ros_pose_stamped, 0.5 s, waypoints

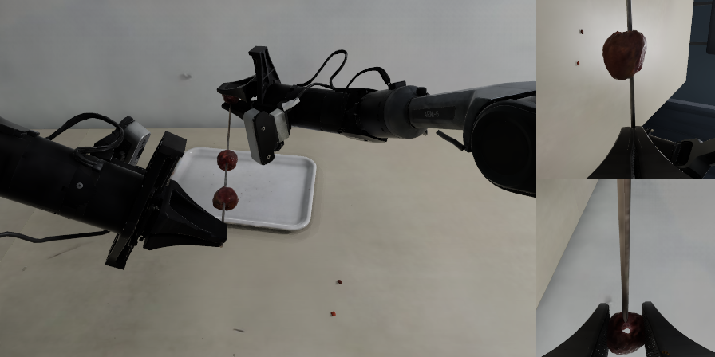R 561 36 168, 53 84 -14, -1 16 99, 22. L 268 36 177, 3 -86 -50, 2 -50 86, 2. Camera 1 -18 459, 77 -1 -63, -2 -100 -1
right_pose: {position: {x: 0.5605, y: 0.0359, z: 0.1676}, orientation: {x: 0.175, y: 0.733, z: 0.623, w: 0.210}}
right_gripper: {position: 0.0219}
left_pose: {position: {x: 0.2679, y: 0.0359, z: 0.1766}, orientation: {x: 0.866, y: 0.016, z: 0.005, w: 0.499}}
left_gripper: {position: 0.0016}

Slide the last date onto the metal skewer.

right_pose: {position: {x: 0.5287, y: 0.0345, z: 0.1668}, orientation: {x: 0.176, y: 0.733, z: 0.623, w: 0.210}}
right_gripper: {position: 0.0204}
left_pose: {position: {x: 0.2678, y: 0.0359, z: 0.1764}, orientation: {x: 0.867, y: 0.017, z: 0.005, w: 0.499}}
left_gripper: {position: 0.0000}
